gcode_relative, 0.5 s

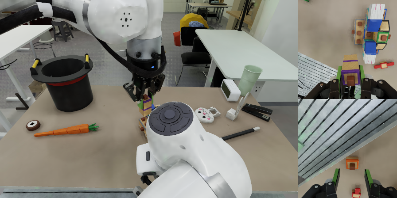R 180 -89 59, 20 -17 -97, 66 75 0, 50. L 354 11 216, 0 -2 -100, 56 -83 1, 32. Camera -64 7 562, 78 -1 -62, -1 -100 1

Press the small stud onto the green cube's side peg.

T1 G91 G1 X0.0 Y0.0 Z0.0 A0.0 B0.0 C0.0 S49.1
T2 G91 G1 X48.5 Y-36.4 Z2.2 A-0.2 B0.0 C-3.4 S0.0
